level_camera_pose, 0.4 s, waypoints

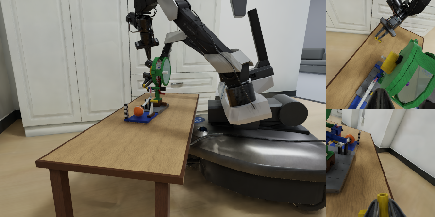R -117 190 1321, -51 54 -67, -86 -35 37, 13. L -72 12 1066, 6 86 51, 95 -21 25, 0. Camera 600, 0 25 97, 100 0 0
R471547580449554433414465537013 L482503517506586551595479525000

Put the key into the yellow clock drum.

R469540567456538418424437512000 L482505518498590543600500506000
